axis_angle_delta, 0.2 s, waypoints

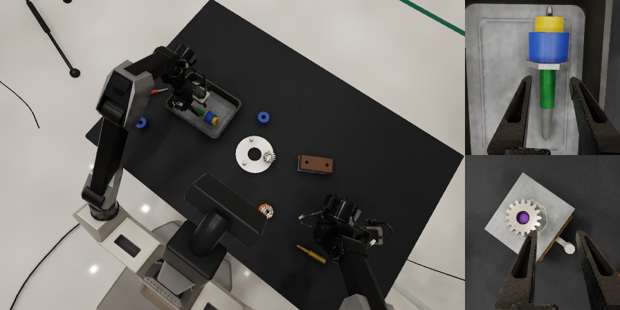R 367 -328 118, 42 -48 -77, -82 -57 -9, 36. L 419 275 70, 2 -53 -85, -100 -3 -1, 33. Camera 208 -21 855, 18 13 -98, 59 -80 0

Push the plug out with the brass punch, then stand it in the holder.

right position: -4.5 -0.9 0.2; rotation: 0.83 0.38 -0.42 22.4; gripper: 3.6
left position: 0.0 0.0 0.0; rotation: 0.58 -0.48 -0.66 0.3; gripper: 3.4
